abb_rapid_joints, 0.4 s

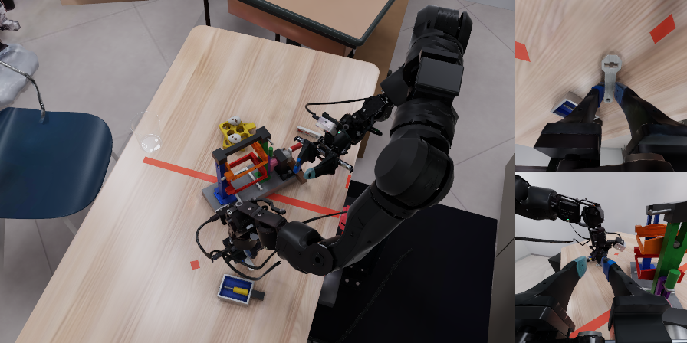R joints -1 31 -51 68 10 26 51, 196 2 151, 43 90 10, 90 -41 -17, 23. L joints -26 -25 43 57 -29 -20 65, 276 181 15, 0 0 -100, -65 -76 0, 14. Camera 99 646 1151, 16 -52 -84, -95 -30 0
T_ROB_R: MoveAbsJ [-0.6,30.6,-50.8,68.1,9.8,26.4,51.1], vmax, fine, tool0;
T_ROB_R: g_MoveTo 23.5;
T_ROB_L: MoveAbsJ [-26.5,-24.9,42.6,56.7,-29.0,-19.6,65.2], vmax, fine, tool0;
T_ROB_L: g_MoveTo 14.2;

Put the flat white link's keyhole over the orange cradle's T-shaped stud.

T_ROB_R: g_MoveTo 22.8;
T_ROB_L: MoveAbsJ [-25.2,-26.7,41.5,62.1,-30.0,-19.0,68.1], vmax, fine, tool0;
T_ROB_L: g_MoveTo 0.0;
